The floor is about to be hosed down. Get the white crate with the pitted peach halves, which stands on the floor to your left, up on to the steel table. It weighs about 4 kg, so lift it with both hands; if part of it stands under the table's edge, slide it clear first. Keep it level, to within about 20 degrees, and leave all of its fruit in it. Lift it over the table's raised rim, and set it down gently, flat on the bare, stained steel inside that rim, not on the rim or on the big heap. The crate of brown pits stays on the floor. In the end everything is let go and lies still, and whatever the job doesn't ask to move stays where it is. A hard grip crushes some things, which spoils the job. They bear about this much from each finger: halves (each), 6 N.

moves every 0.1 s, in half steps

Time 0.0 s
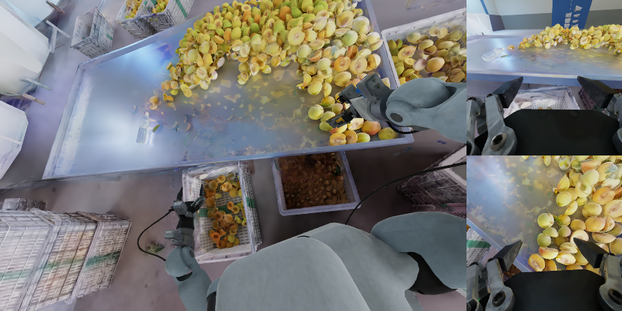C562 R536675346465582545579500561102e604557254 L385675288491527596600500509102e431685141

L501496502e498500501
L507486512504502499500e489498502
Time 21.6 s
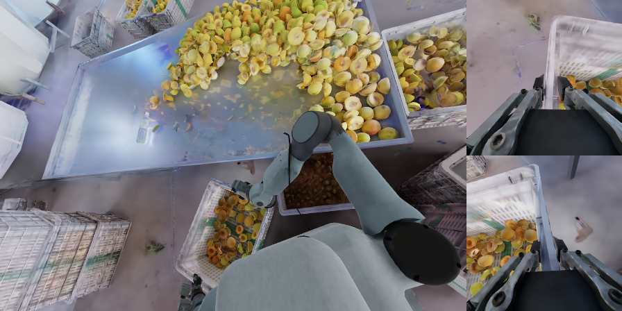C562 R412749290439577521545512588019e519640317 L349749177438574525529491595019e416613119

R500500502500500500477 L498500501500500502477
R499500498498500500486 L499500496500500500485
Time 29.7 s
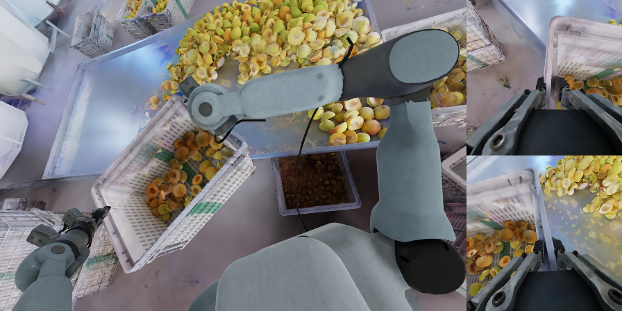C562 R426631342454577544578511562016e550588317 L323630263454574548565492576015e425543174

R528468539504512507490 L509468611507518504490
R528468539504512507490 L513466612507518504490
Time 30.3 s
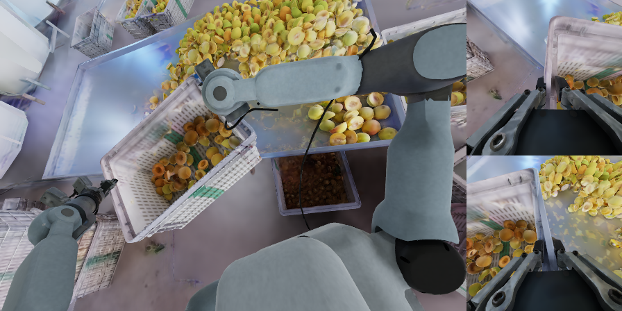C562 R439631354460577550585511551016e558588317 L326630289460574554574492566015e414545185

R533462535506512508490 L525462611509518504490
R535462535506512508490 L527460611509518504490
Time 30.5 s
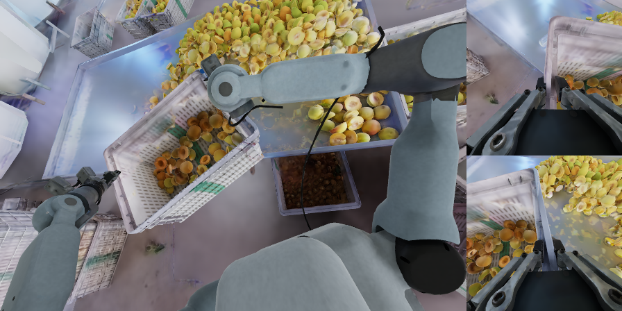C562 R443631357462577552587511547016e561589317 L327630298462574556577492563015e410546189

R537462535506514508490 L529462612509518504490
R537462535506514508490 L533462611510518502490e473512535
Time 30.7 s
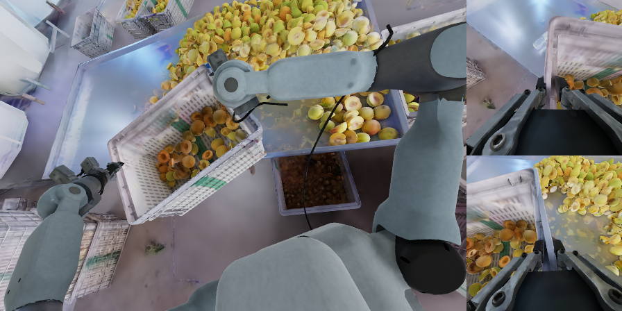C562 R447631360464577553589511544016e563589317 L329630305464574558580492560015e409546193

R537462535506512508490 L536460609510516502490e472516532
R537460533508512508490e532484485 L538460608510516502490
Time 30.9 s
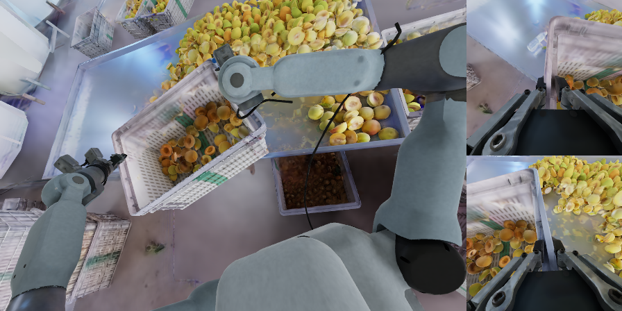C562 R453632364467576556591511539016e567589316 L332630315468573560583491555015e404548198

R538458532508512508490e530480485 L540458608509518504490
R538458532507512506490 L543458607509518504490
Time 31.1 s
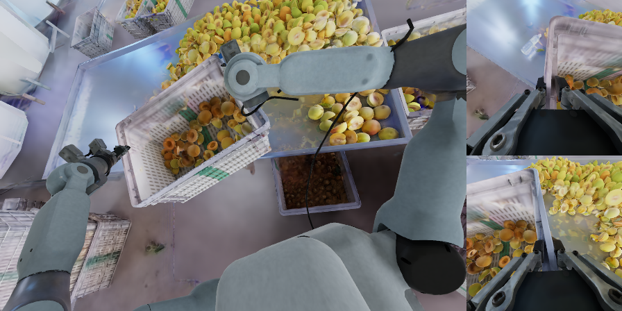C562 R458632367470576558593511535016e570589315 L335630324470573561585491551015e403550204

R540460532507512506490 L545458605510518502490e484514541
R540460530506512508490 L547458606510516502490e482518541
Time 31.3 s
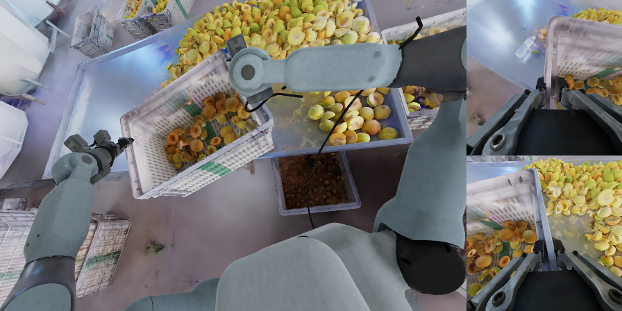C562 R463632370472576559595511531016e572589314 L338630332473573563588492547015e401551209

R541460528508512508490 L549456604510516502490
R541458528509514506490 L551456605510518502490
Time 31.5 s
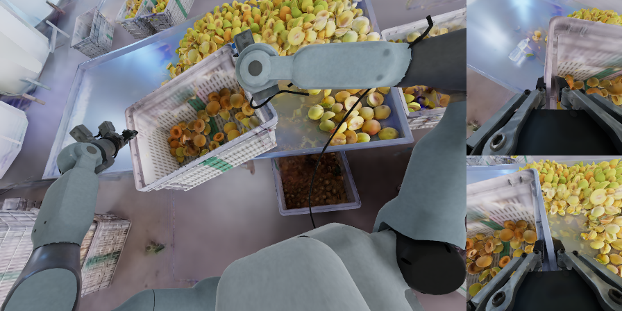C562 R467632372474576560596511527016e575589314 L341630338475573564589491545015e400553213

R541458528509512506490 L552454603510518502490
R543458529509512506490e531484481 L557454600510516502490
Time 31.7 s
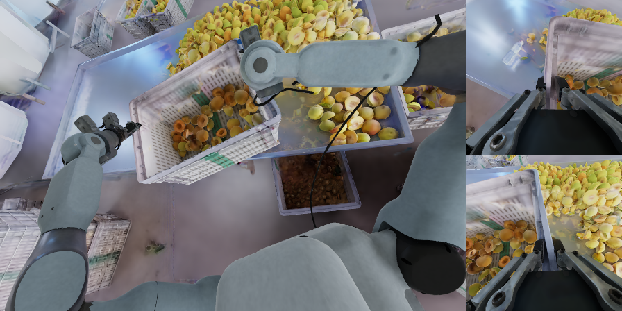C562 R473632374478576562597510522016e578589312 L345630348479573565592492539015e400555220

R545460527509512506490e532482479 L559454600510516500490e497518547
R543458527509512506490 L559454598510518500490e495522546
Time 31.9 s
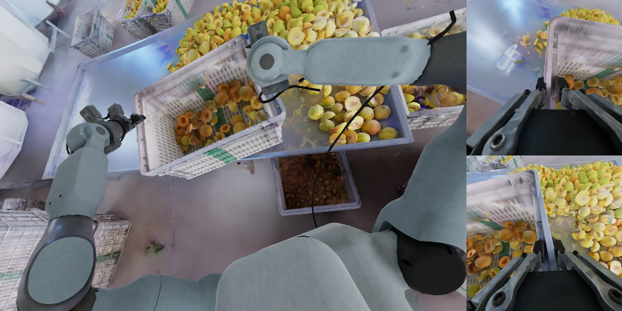C562 R478631377481575563598510518016e581589311 L350630356482573566593492535015e400557226

R542460524507512506490 L561456599510518500490
R543460525507514506490 L563454597510516500490
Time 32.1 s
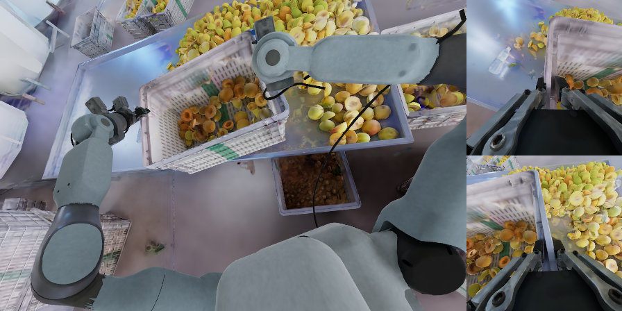C562 R482632378483575563598510515016e582589310 L353630362484573567594491532015e400559230

R545460525509514506490 L565452598510516500490
R542460522509512506490 L564452593510516500490
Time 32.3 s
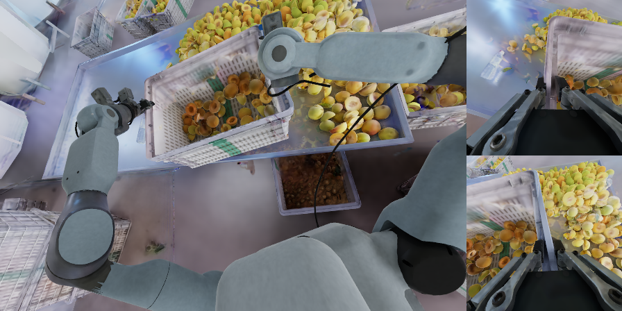C562 R488632380486575564599510509016e585589309 L358630370487573568596491527015e401561236

R541460520509512506490e526482477 L565452591510516500490
R536458515509512506490e522478478 L560452584510516500490e507528547
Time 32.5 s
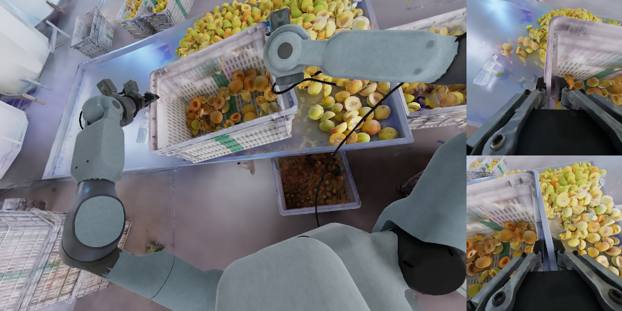C562 R494632382490575565599510504016e588589307 L364630379491573568597492522015e403565244

R532458512509512506490 L557450579510516500490e508530545
R526458510507510506490 L555450571511514498490
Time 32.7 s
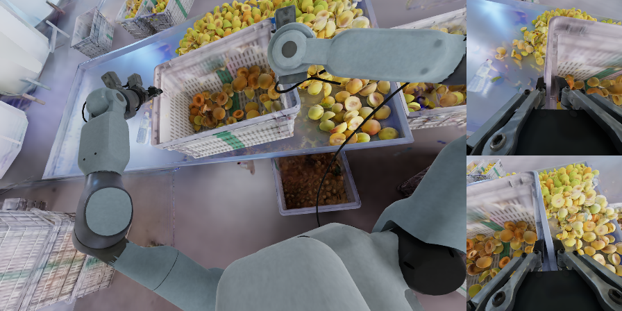C562 R498631382492575566599510500016e589588306 L368631385494573568598492518015e404568249

R524460510507508506490 L552450566511514498490
R519464508507508506490 L546452556511512498490
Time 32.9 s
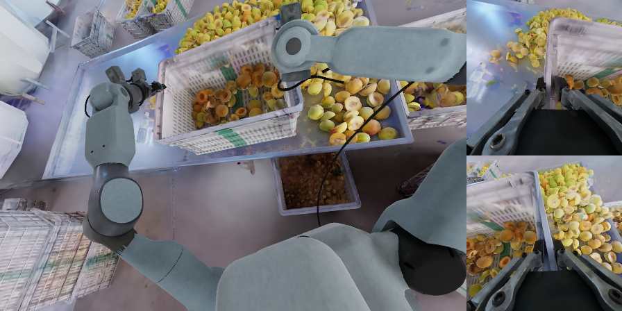C562 R501631382494575566599510497016e591588306 L371631388496572569598491515015e406570253

R513468507509506506490 L540454548510510500490
R504474507509504504490e507484487 L532462538508508500490
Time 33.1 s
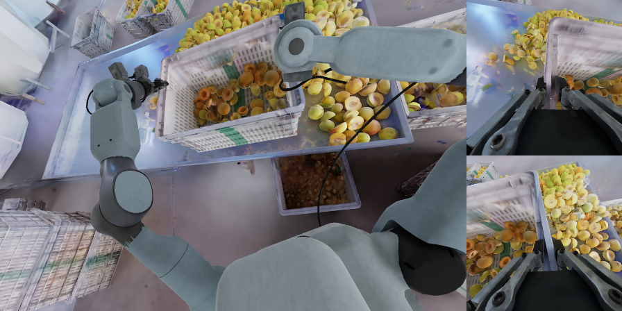C562 R504632383496575566599510494016e592588305 L374631393498572569599491512015e410572257

R501478506507502504490e505484487 L529466534508506500490
R496484507507500504490 L523474526508506500490
